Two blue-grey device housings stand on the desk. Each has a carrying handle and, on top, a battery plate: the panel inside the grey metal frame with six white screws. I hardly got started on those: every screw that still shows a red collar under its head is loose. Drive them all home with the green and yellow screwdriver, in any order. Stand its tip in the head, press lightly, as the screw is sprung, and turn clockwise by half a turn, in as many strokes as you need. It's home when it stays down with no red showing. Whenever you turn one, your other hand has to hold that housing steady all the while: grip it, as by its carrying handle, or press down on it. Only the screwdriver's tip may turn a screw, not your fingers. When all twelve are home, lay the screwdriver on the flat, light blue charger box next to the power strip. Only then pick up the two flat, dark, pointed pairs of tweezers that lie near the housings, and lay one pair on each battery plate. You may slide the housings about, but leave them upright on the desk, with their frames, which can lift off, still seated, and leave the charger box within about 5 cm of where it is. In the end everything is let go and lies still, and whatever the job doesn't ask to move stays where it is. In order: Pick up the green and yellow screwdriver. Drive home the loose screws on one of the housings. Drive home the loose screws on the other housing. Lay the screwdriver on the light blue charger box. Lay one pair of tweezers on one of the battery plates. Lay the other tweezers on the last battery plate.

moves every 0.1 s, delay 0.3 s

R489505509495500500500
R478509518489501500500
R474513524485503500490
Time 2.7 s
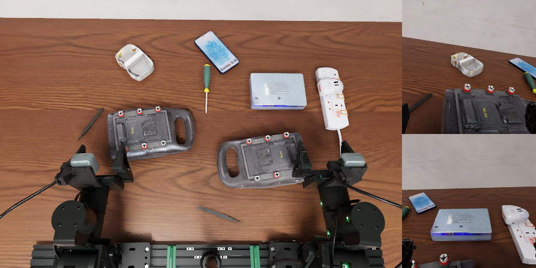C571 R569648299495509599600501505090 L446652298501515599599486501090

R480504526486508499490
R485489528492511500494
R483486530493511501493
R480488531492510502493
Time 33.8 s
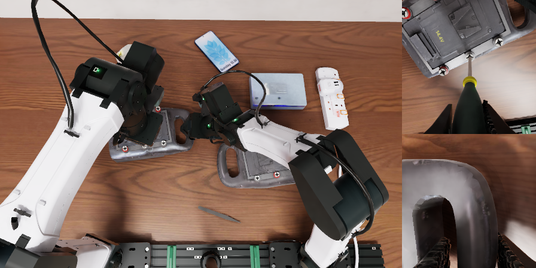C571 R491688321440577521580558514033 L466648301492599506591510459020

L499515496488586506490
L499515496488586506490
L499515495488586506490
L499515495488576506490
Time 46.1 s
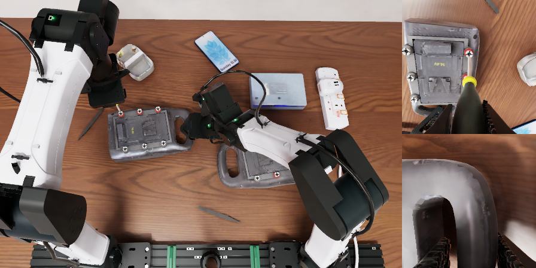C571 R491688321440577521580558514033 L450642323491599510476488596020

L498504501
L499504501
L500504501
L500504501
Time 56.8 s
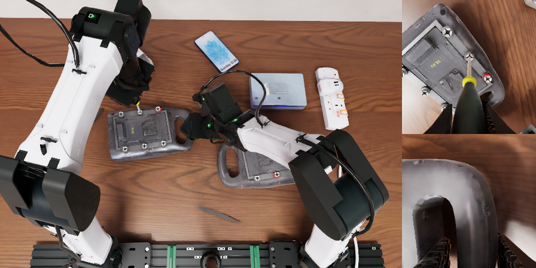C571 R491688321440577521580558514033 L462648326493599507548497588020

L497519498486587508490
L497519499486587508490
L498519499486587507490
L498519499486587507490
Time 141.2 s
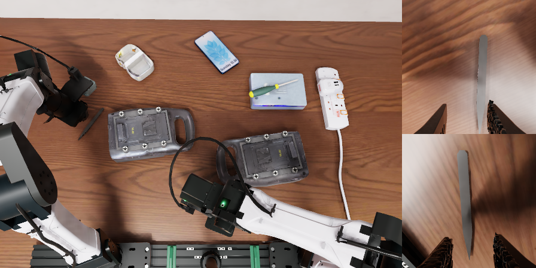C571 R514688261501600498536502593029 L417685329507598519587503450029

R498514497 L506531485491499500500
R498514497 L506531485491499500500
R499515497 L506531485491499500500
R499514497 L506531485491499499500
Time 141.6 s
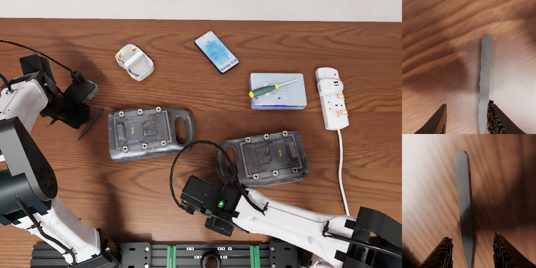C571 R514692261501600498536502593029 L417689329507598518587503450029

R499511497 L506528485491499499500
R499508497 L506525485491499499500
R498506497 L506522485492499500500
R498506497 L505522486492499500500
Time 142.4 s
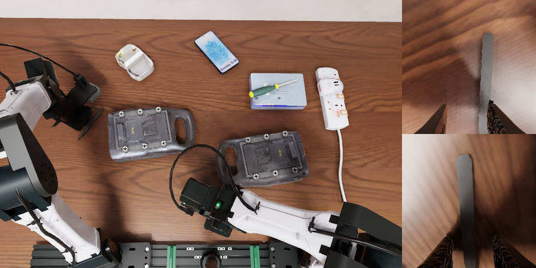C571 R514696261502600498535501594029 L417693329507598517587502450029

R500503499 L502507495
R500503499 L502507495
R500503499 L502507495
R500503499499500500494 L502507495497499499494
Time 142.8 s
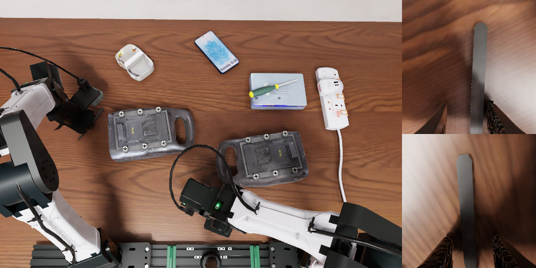C571 R514696261502600498535501594029 L417696327507599513587501451029

R500503499499500500494 L502507495497499499494
R500503499499500499488 L502507495497500499488
R501503499499500499488 L502507495497500499488
R502502499499500499490 L502507495497500499489
R502503499499500499492 L502507495497500499492
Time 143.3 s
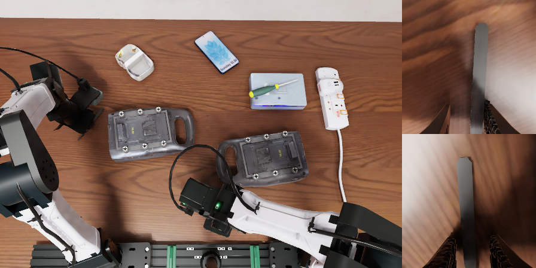C571 R514696261501600498535501594022 L417696327506599513587501451021

R502503499499500499494 L502507495498500499494
R502503499499500498495 L502507495498500499495
R502503499500500498495 L502507494497500499495
R502502499500500499495 L502507494497500499504
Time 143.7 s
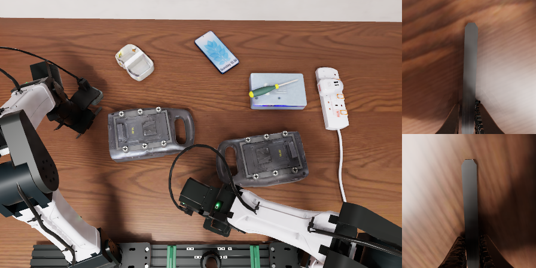C571 R514696261501600498535501594009 L417696327506599513587501451009

R502498499499500499504 L502502495
R502494498 L502498495
R502478498 L502482496
R500463500 L502466496
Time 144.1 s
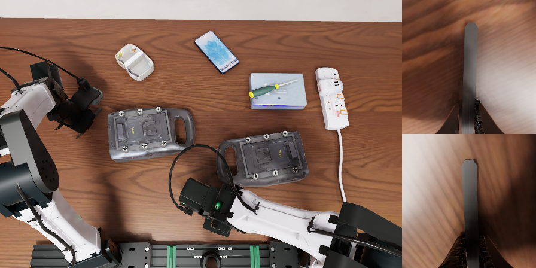C571 R514696261501600498535501594009 L417696327506599513587501451009

R492442504502499503500 L499443504
R480426510504499509500 L496423514507500503500
R479443510505500510500 L493433520511500504500
R484444510504498509500 L497433517511503504500
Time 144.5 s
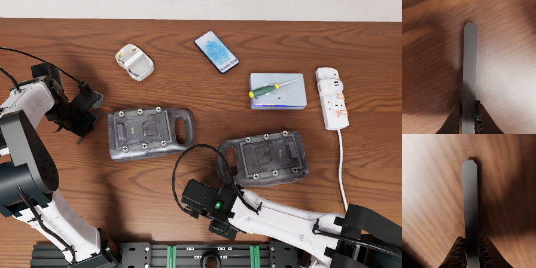C571 R519692258510599494536502593009 L419694322510599503587493452009

R494439509503497505500 L504434507506505503500
R501446521503493505500 L511446505505510504500
R507461533504488506500 L515457509508514505500
R519476537502484502500 L519472503506517505500
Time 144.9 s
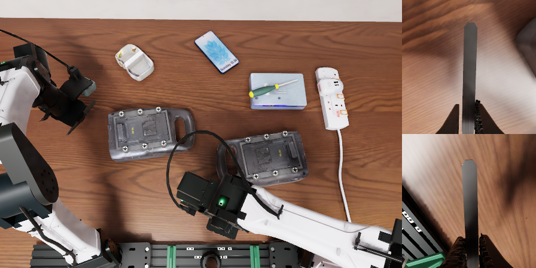C571 R517676259509599494535502594009 L419678323509599504587494451009

R524481538502480499500 L520479500504518505500
R524482540503478499500 L520480497503519505500
R525484541503477498500 L521481494502519505500
R526486540502477497500 L521483492502519505500
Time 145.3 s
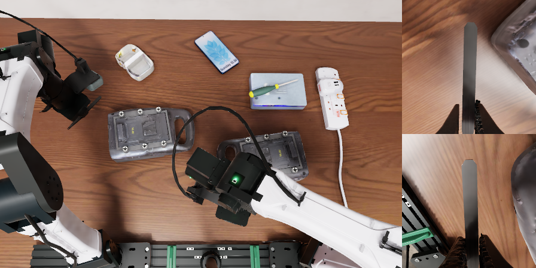C571 R522667267510599494530503595009 L425670324507600504581496441009

R527487540502476496500 L521485492502519505500
R528487541502476496500 L521485491501519504500
R529488541502477496500 L521486491501520504500
R530491541502479496500 L522486491501520504500
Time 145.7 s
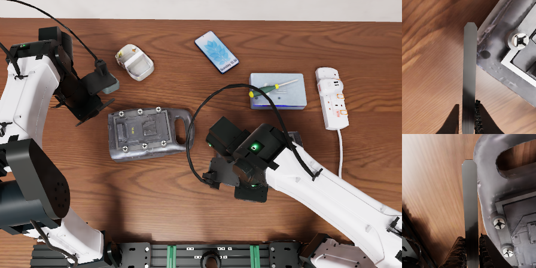C571 R531666278514599495514503599009 L433668323504600502569499427009

R527492537502481496500 L520486491501519504500
R523497533502485497500 L524485491501521505500
R519502532503488499500 L527485490500523505500
R513499524503492500500 L529487489500523504500
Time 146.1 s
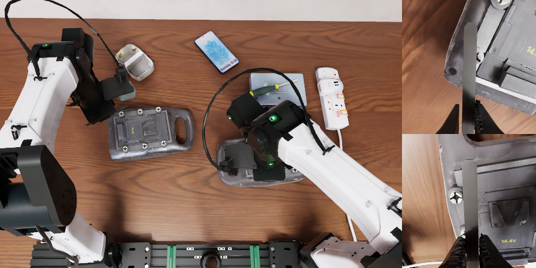C571 R541666288519598495498505600009 L441668321501600499554498416009

R508495514502494500500 L525489491501520504500
R503493508503495500500 L520490492502516503500
R502492508503497500500 L514490493502512502500
R502492507503498500500 L510491495502508501500
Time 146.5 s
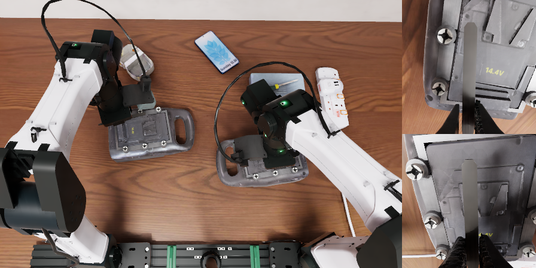C571 R547668295521598497489505599009 L451667318497600496534497406009

R502492507503498500500 L507492496503505501500
R502493507 L506494496503503501500
R501493506 L506494496503502500500
R499494505 L506493498504501500500
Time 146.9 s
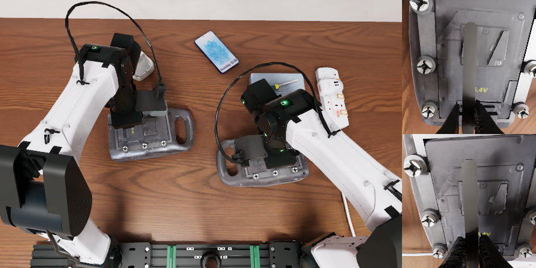C571 R547668295522598498487505599009 L456668316494600495523497403009

R499495503 L506493499504501500500
R499496501 L507493499504500500500
R500497500 L504491500504500499500
R500497500 L502490501504499499500
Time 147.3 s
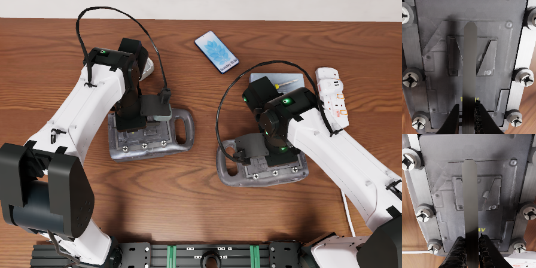C571 R547668296522598499486504599009 L458670314493600493521495402009

R500498500 L500489501504499499500
L500489501504500499500
L500489502504500499500
L500489502504500499500
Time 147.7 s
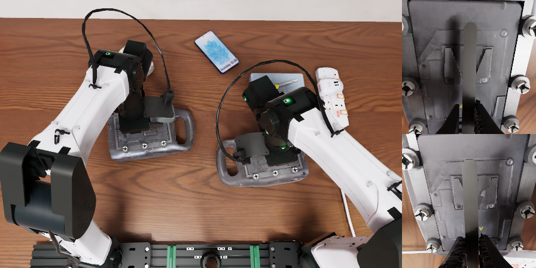C571 R547667297522598500485503599009 L460670314493600493520495402009

L500490501504500499500
L500493501
L500497500
hold
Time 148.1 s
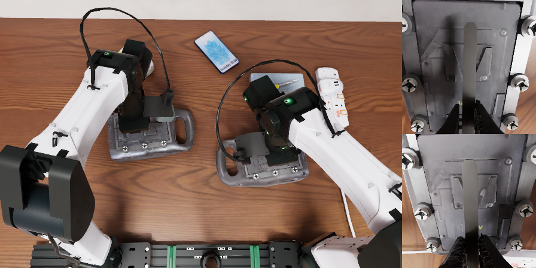C571 R547667297521598500485503599009 L460669314493600495520497402009

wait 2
R499507500 L501508500
R499514502 L502514500500501500500
R499517501 L501515498
R502519495497501499500 L501512498
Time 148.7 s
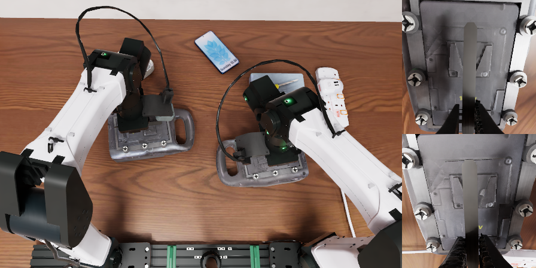C571 R547667297521598501485503599009 L460668314494600498520499402009

R504520491495501498500 L501510498
R504520491494500498500 L501511499
R504521491494500498500 L501509498
R504522491494500498500 L501506499
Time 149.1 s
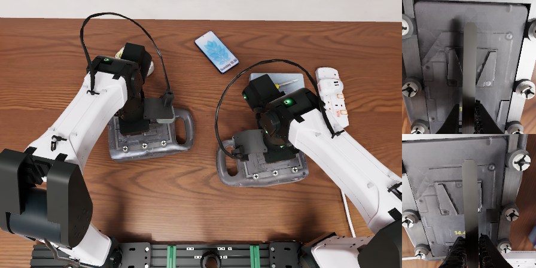C571 R546668299519598505486498599009 L460671314494600499520500402009

R504521490494500498500 L501505499
R503519490494500498500 L502505499
R503517490494500498500 L501504499
R503516491494500498500 L501504499
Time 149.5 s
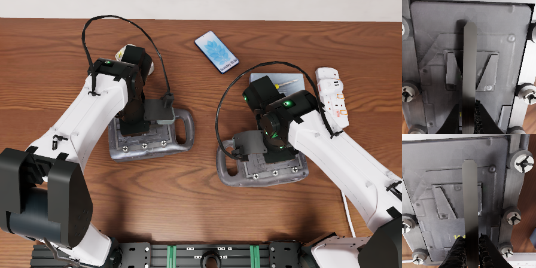C571 R546669300519598505486497599009 L460673314494600499520500402009

R503516491494500498516 L501504499498501501515
R503516491494500498516 L501504499498501501515
R502514492495500498510 L500504500498501501510
R501508495497500499500 L499503500
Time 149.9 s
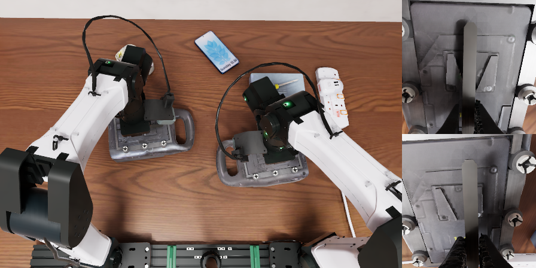C571 R546670299519598505486498599011 L460673314494600499520500402011

R500504498
hold
R498494499 L500492502
R497487499 L501485502
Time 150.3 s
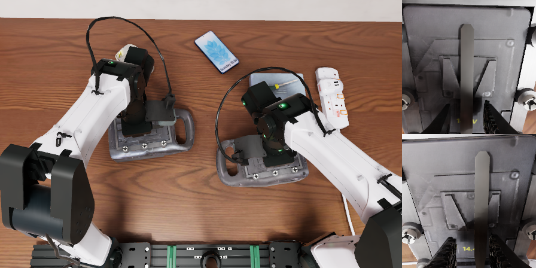C571 R547673297521598501486502599024 L460674314494600497520499402023

R497474501 L501472503
R497462505 L501464505
R495451510505500502507 L501456506504500499506
R496446510505500502507 L501451507504500499506
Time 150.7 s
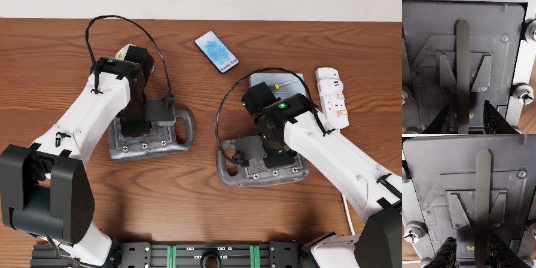C571 R548673296522597498486505599024 L460672313493600495520497402023

R495459510506500503500 L501463507505500499500
R495474509507500503500 L501478507505500498500
R497484505505500502500 L500490502503500499500
R498485504505500502500 L500491501
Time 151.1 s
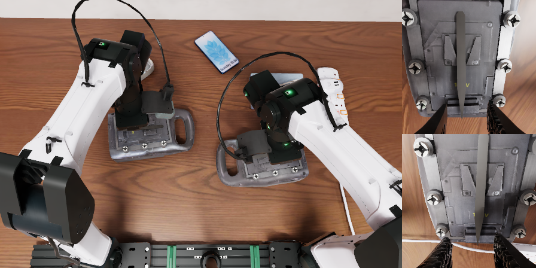C571 R548662296524597496486508599030 L460660314493600494520496402028

R498485504505500502500 L500491502503500499500
R497485504505500502500 L500491502503500499500
R498487504504500502500 L501491502503500499500
R498491503503500502500 L501492501
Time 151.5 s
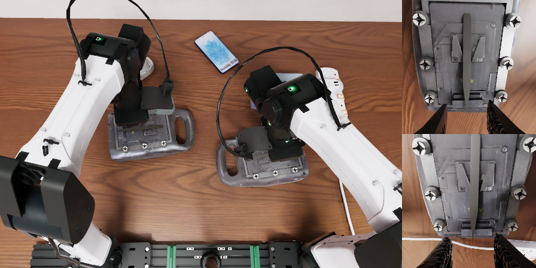C571 R547660297523597497486507599030 L460659314493600496520497402028

R499496501 L500494500
L500495500
L501498500
hold
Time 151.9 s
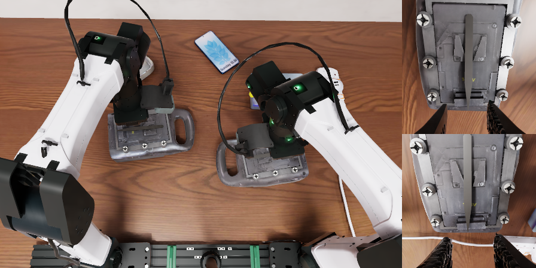C571 R547657298521598501486502599030 L461657315493600497520498402028

hold
hold
hold
hold
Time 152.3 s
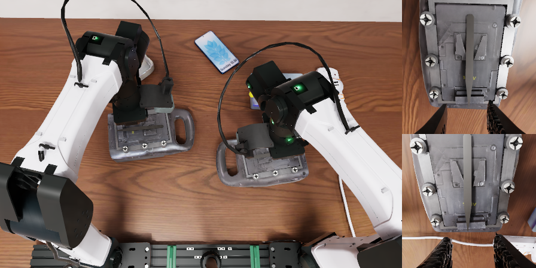C571 R547656298521598501486502599030 L461656315493600498520500402028

hold
hold
hold
hold
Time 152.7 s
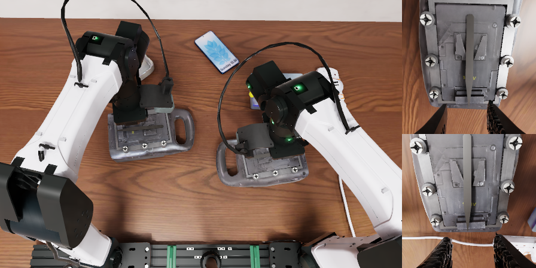C571 R547656298521598501486502599030 L461656315493600498520500402028

hold
hold
hold
hold
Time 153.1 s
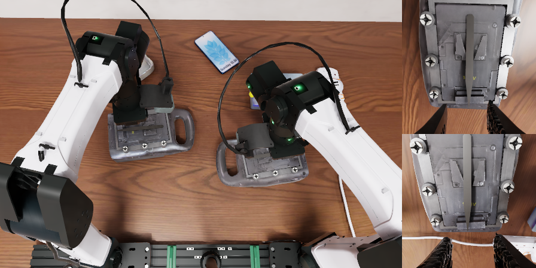C571 R547656298521598501486502599030 L461656315493600498520500402028

done
